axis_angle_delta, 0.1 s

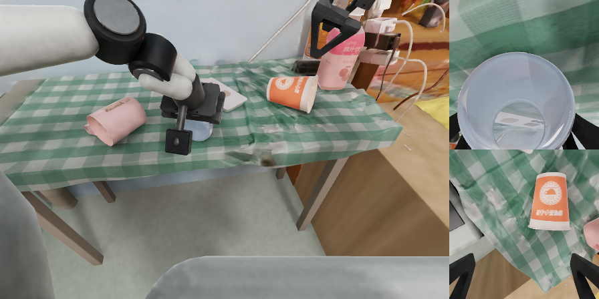R 470 -109 204, 24 14 -96, 89 -43 16, 89. L 459 118 40, 47 -9 -88, 20 98 1, 71. Base. Camera 64 60 345, 69 1 -72, 0 -100 0

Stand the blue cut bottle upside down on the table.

right position: 0.0 0.0 0.0; rotation: -0.51 -0.56 -0.65 0.1
left position: -0.2 0.2 0.8; rotation: -0.14 0.97 0.18 2.8; gripper: 6.5
base: 0.0 0.0 0.0
